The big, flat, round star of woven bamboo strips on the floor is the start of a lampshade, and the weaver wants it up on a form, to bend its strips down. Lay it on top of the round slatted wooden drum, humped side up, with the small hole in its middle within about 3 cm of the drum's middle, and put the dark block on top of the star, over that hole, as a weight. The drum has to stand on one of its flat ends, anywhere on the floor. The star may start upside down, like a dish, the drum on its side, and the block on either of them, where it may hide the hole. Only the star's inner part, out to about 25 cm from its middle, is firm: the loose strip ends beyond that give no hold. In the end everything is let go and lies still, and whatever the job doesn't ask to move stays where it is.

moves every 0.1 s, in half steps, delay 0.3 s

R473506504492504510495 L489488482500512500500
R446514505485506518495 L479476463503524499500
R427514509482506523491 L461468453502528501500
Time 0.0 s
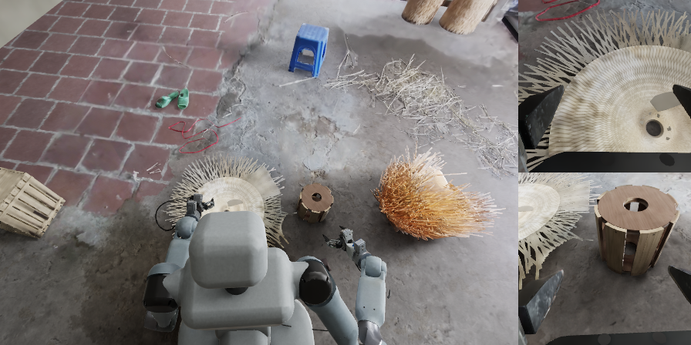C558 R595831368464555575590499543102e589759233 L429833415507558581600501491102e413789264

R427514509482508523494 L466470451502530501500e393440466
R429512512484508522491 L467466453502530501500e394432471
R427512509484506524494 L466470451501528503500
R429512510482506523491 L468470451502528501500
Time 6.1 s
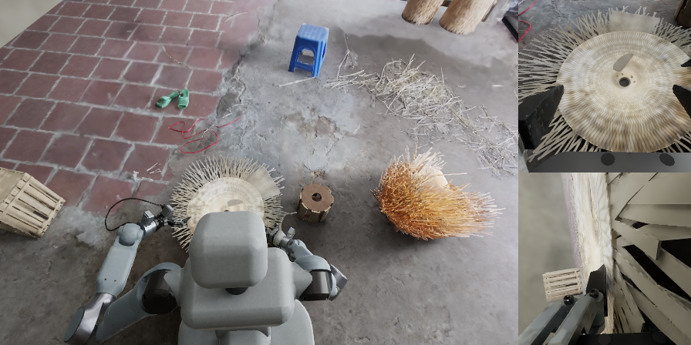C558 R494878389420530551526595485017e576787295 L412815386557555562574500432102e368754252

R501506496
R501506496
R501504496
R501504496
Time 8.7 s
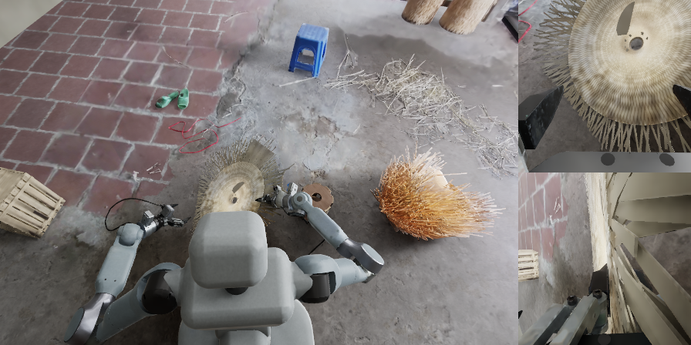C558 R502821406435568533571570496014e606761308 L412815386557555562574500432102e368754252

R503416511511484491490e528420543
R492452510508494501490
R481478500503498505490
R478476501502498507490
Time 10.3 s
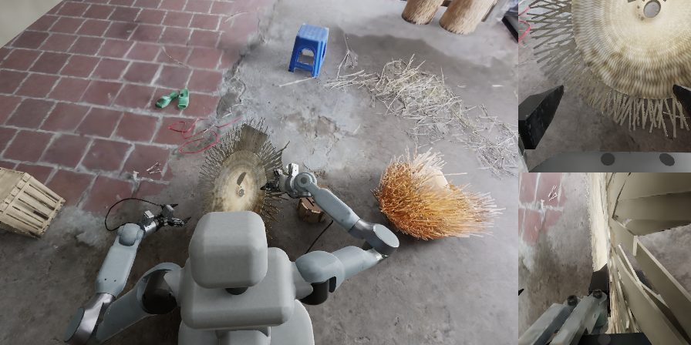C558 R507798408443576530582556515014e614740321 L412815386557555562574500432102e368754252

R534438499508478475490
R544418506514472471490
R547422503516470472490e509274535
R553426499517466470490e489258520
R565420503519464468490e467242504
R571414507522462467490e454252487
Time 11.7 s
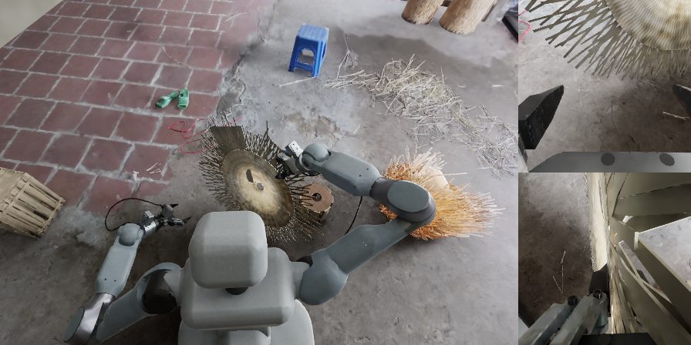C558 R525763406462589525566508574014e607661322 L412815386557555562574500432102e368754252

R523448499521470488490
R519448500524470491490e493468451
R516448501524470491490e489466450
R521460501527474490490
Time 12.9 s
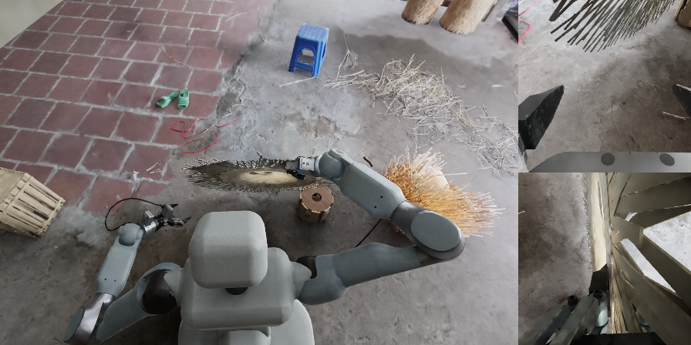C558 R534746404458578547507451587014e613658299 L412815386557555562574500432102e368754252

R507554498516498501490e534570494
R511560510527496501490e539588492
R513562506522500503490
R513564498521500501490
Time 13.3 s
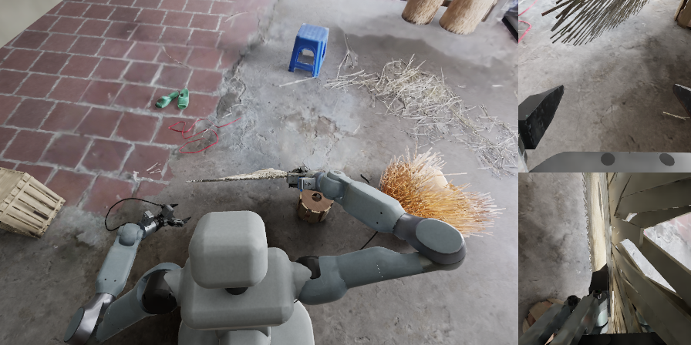C558 R535757406456568558500435576014e620668297 L412815386557555562574500432102e368754252

R521566501527502501490
R524570498525504502490
R528570492521504501490e504530520
R536568493523506499490e502530524
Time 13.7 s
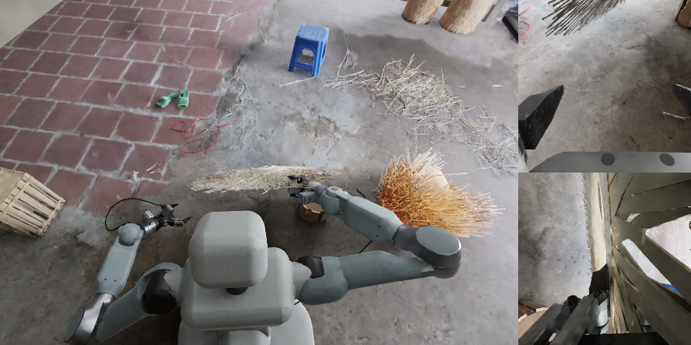C558 R539770408455554571498420560014e625683297 L412815386557555562574500432102e368754252

R537572489522506499490
R539572486519510500490
R544564487521512501490e510572491
R549560487523512501490e492514563
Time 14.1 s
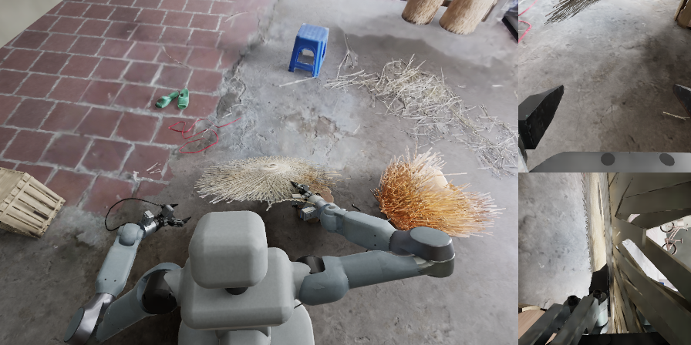C558 R543783406456542580499411546014e627695295 L412815386557555562574500432102e368754252

R530536493515508501490e486460599
R532534492513508500490e478416666
R537540485520508498490e470410714
R547556478519510500490e465408756
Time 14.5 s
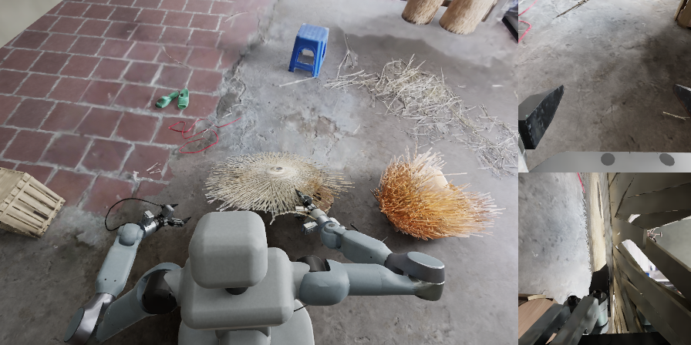C558 R550793403461532586502406535014e629714285 L412815386557555562574500432102e368754252

R551558475517512499490e465392807
R551554475520512498490e465386849
R549554472520512498490e470384884
R551552468518512498490e481382915
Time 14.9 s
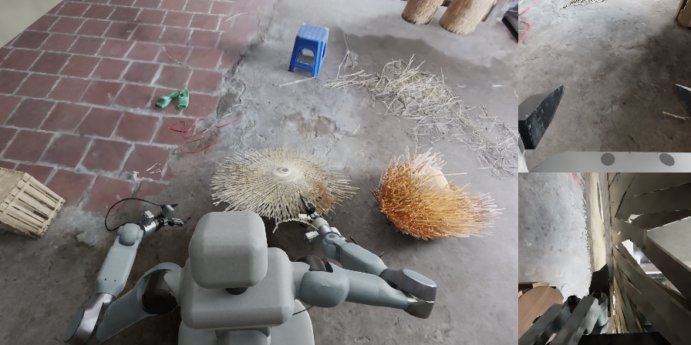C558 R557801400466521591502403524014e626729274 L412815386557555562574500432102e368754252

R551550467518514498490e491380940
R551550467517512499490e503386957
R550550464515512499490e517392964
R552546465516512497490e542402940
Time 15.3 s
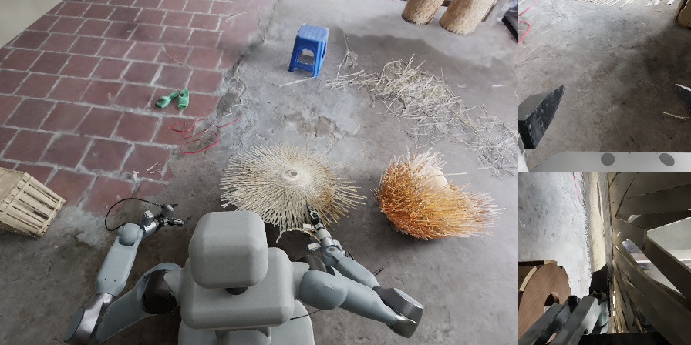C558 R566812395473510596502401511014e618744263 L412815386557555562574500432102e368754252

R548544463517512499490e559412916
R546544463515512499490e574424888
R547544461515512499490e587430858
R542538462513510498490e597436834
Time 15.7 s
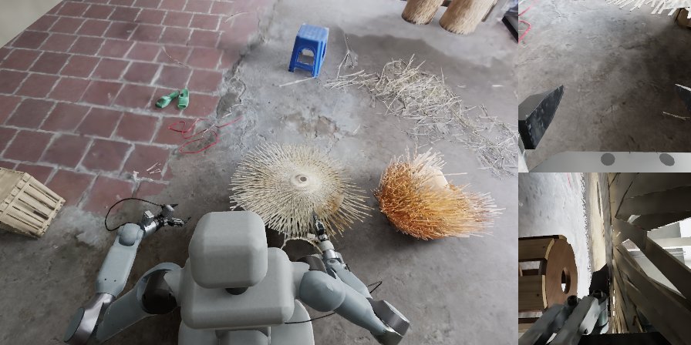C558 R575821388481499598502400500014e609755255 L412815386557555562574500432102e368754252

R529524476509506499490e613422831
R522518480509504499490e621424811
R519514481511504499490e619432793
R520518479509506499490e620434777
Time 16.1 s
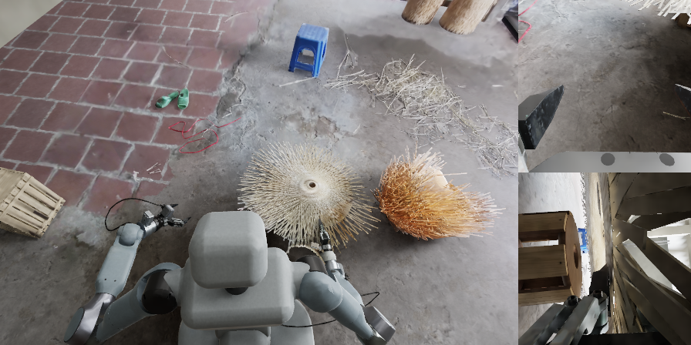C558 R583830381488491599502400492014e600763253 L412815386557555562574500432102e368754252

R516512482507504498490e627432764
R511506487506502500490e630430755
R510504489504502499490e631432744
R508504490504502499490e629434733
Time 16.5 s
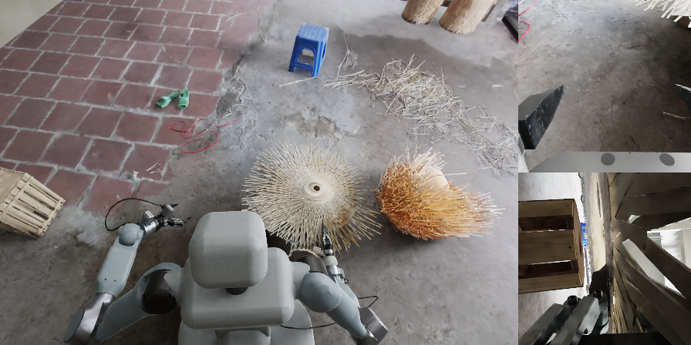C558 R588834377491487599501401487014e596767253 L412815386557555562574500432102e368754252

R506502489506502500490e627436724
R505502491506502500490e624440715
R505502491506502500490e623440706
R503498492e626438696
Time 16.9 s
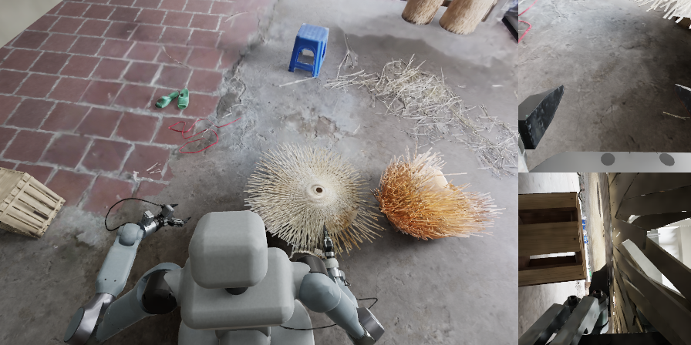C558 R590836375493485599501401485014e594770254 L412815386557555562574500432102e368754252

R499496496e631434694
R499494497e633432694
R496492499e633430694
R496492499e634430693
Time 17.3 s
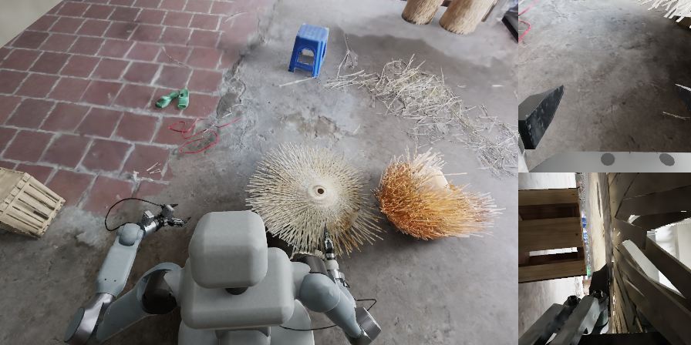C558 R591837374494483598501401484014e592771254 L412815386557555562574500432102e368754252

R496492499e634430693
R496494499e634430693
R496498499e634430693
Re634430693
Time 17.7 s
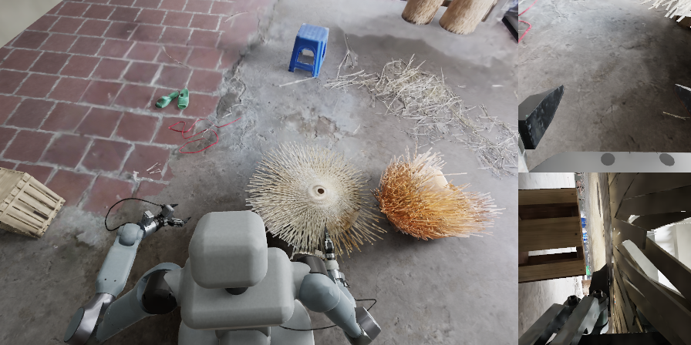C558 R591837374494483598501402483014e592771254 L412815386557555562574500432102e368754252

Re634430693
Re636430693
Re636430693
R493512496
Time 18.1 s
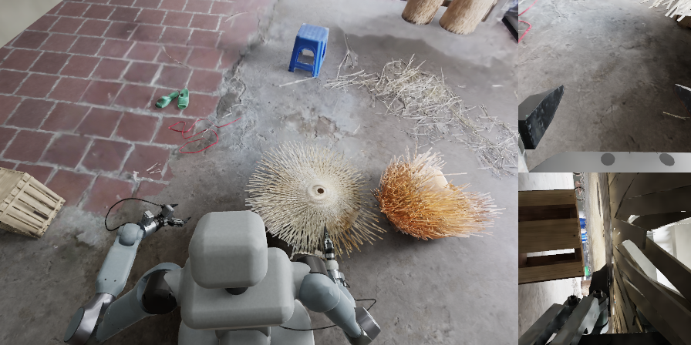C558 R591836374494482598501402482014e592772255 L412815386557555562574500432102e368754252

R488524492
R492522493
R499520497e461522491
R498518499e454526491
R507520498
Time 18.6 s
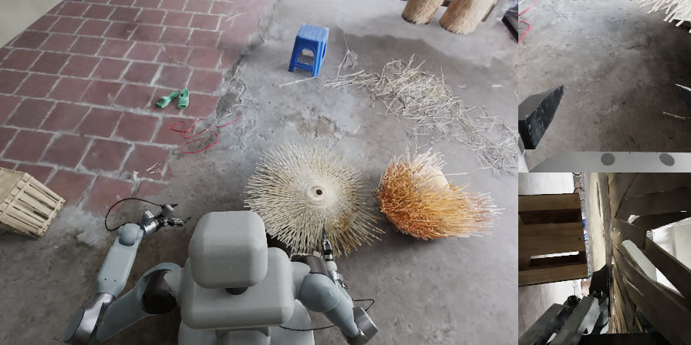C558 R589839373494482598501402482014e589773255 L412815386557555562574500432102e368754252

R513510500
R506508502
R503512503e463520498
R501516503e454524497
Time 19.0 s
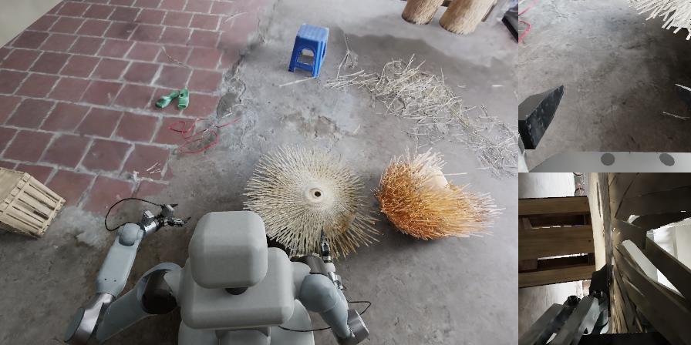C558 R588843372494482598501402482014e582778254 L412815386557555562574500432102e368754252

R513516500
R515512499
R507510498498502499531
R503508499498500499531e482506496
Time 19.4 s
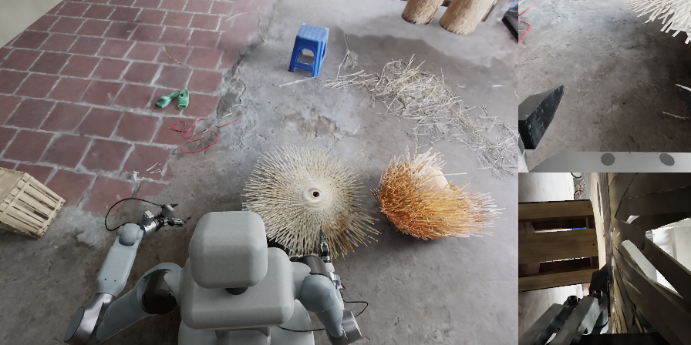C558 R587844373493481598501402481014e578780255 L412815386557555562574500432102e368754252

R503506499498500499526e483506494
R509506499497504501509
R504508499
R497508497
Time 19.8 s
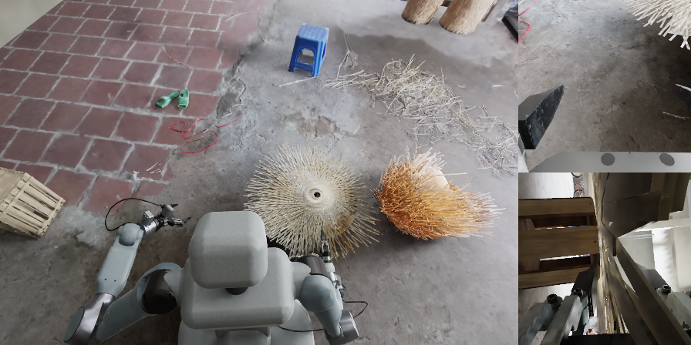C558 R588845373493481598500402481039e576781255 L412815386557555562574500432102e368754252

R499504497
R501504498
hold
hold
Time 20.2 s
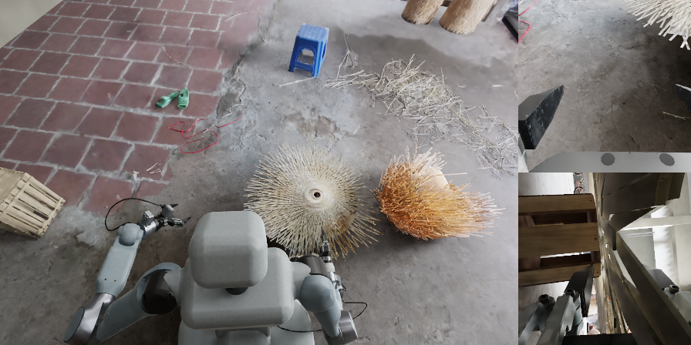C558 R588845373494482598500402482044e575782255 L412815386557555562574500432102e368754252

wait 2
R501506473496500499500
R503510446492500499500
R505514430490500499500
R506510430490500499500e488478447
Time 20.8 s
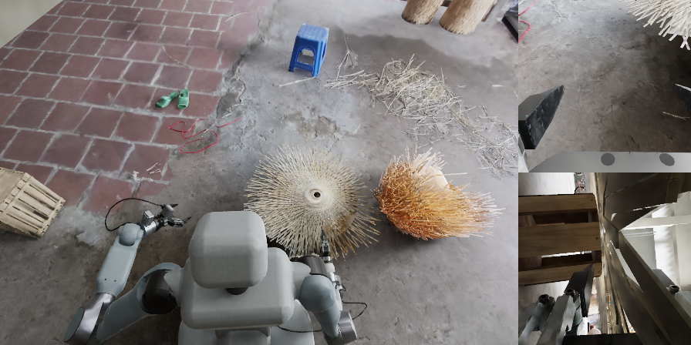C558 R588846372494482598501402482044e575781254 L412815386557555562574500432102e368754252

R506510432486498497500e488472441
R508512433482500498500
R503508453478498497505
R499502472475496494505
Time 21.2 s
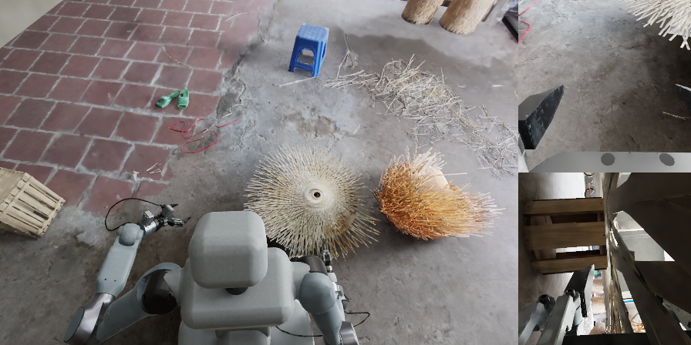C558 R589849359493490599500401490044e575777245 L412815386557555562574500432102e368754252

R499496485471496492508
R497496484468494494506
R493496483466494493509
R494496485467494491506
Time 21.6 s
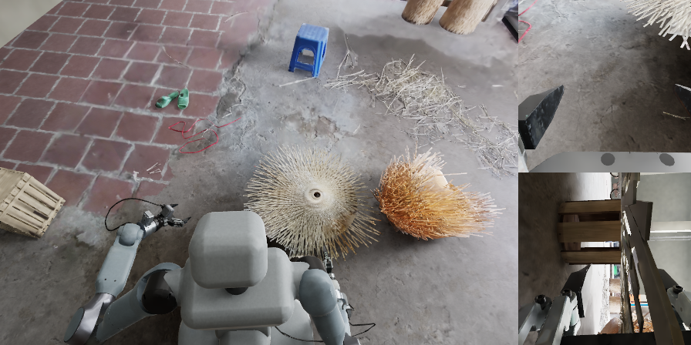C558 R589853350492512599496401512050e576766232 L412815386557555562574500432102e368754252

R492494485467494491508
R494496485466494493506
R492496487466494493509
R491496489466494493506
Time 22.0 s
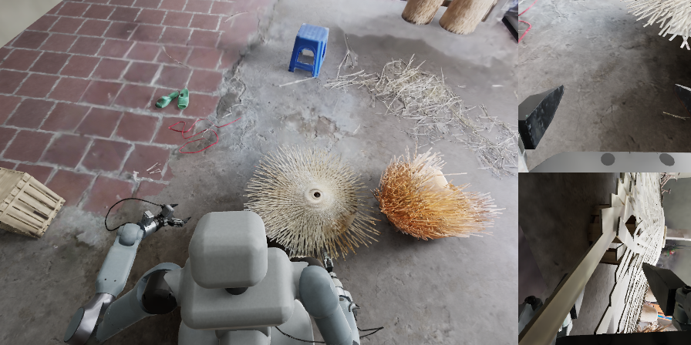C558 R588855346490535593491406534058e580756224 L412815386557555562574500432102e368754252

R491494489466492493509
R494496487466492493506
R493498489466494493509
R491498489465494492506
